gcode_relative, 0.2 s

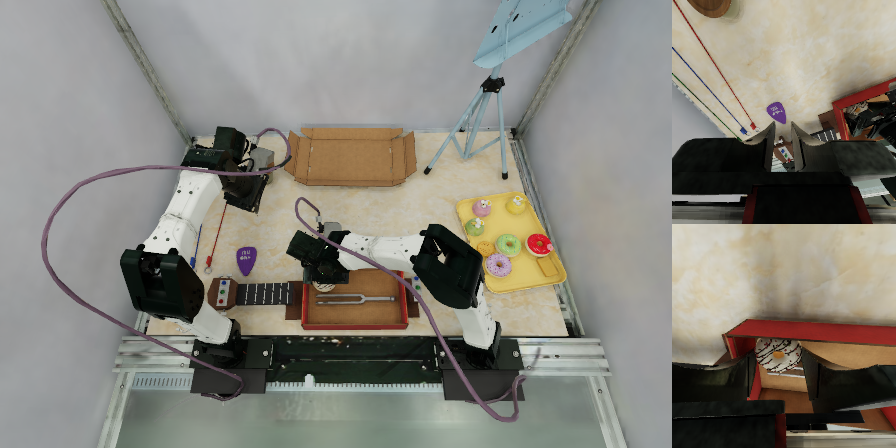R 196 75 36, 36 11 -93, 0 -99 -11, 66. L 330 256 188, 34 -15 -93, -42 -91 0, 24. Camera -162 0 960, 50 4 -87, 1 -100 -4

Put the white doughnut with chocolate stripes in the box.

T1 G91 G1 X0.0 Y0.0 Z0.0 A0.0 B0.0 C0.0 S55.5
T2 G91 G1 X0.0 Y0.0 Z0.0 A0.0 B0.0 C0.0 S23.9
